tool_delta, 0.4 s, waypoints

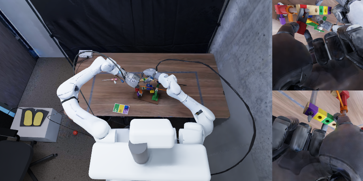R 33 1075 686, -29 96 0, 14 4 -99, 19, tips -49 -151 237, -47 -179 238, -25 -147 137, -3 -149 133, 15 -155 126. L -30 1052 633, 25 80 54, 93 -5 -36, 14, tips -67 155 224, -68 178 226, -35 153 129, -16 156 127, 5 164 120. Camera 1321, -2 88 48, 100 2 0

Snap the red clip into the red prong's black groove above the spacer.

R500500500500500500481 L500500504500499500486r500500500
